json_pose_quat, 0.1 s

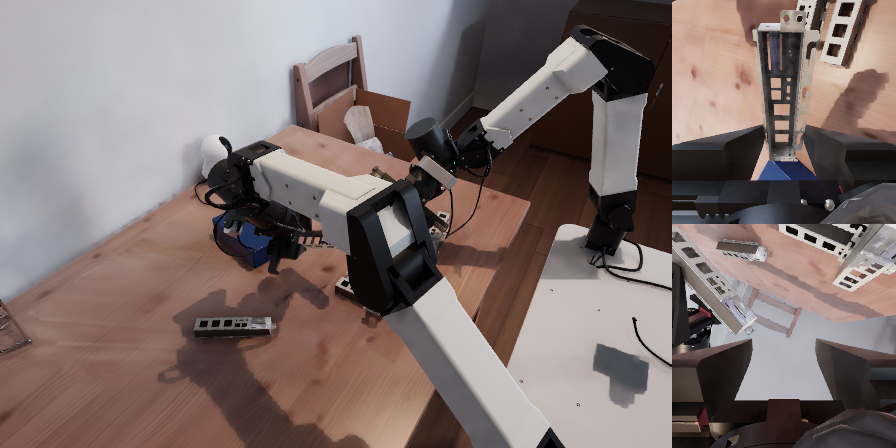R 348 22 130, 19 91 -37, -92 3 -40, 50. L 471 88 100, -4 -59 -81, -22 79 -57, 36. Camera 92 581 628, 42 -66 -62, -85 -53 0
{"right": {"position": [0.348, 0.022, 0.130], "rotation": [0.505, -0.648, 0.512, 0.249], "gripper": 0.050}, "left": {"position": [0.471, 0.088, 0.100], "rotation": [0.054, 0.100, -0.946, 0.305], "gripper": 0.036}}

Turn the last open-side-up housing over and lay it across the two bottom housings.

{"right": {"position": [0.357, 0.017, 0.146], "rotation": [0.567, -0.637, 0.461, 0.246], "gripper": 0.052}, "left": {"position": [0.456, 0.076, 0.118], "rotation": [0.105, 0.142, -0.912, 0.371], "gripper": 0.000}}
